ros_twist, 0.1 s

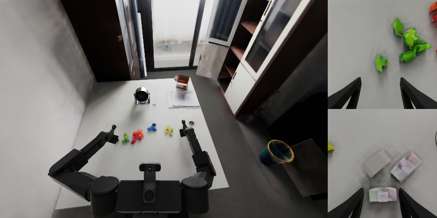R 549 -250 21, 43 12 -90, 26 -97 0, 50. L 457 351 75, 33 -11 -94, -32 -95 0, 56. Camera -98 -53 1158, 63 -1 -77, -1 -100 1

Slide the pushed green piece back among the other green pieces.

right_twist: {linear: {x: 0.010, y: -0.005, z: 0.067}, angular: {x: 0.00, y: 0.00, z: 0.00}}
right_gripper: {position: 0.051}
left_twist: {linear: {x: 0.000, y: 0.000, z: 0.000}, angular: {x: 0.00, y: 0.00, z: 0.00}}
left_gripper: {position: 0.058}
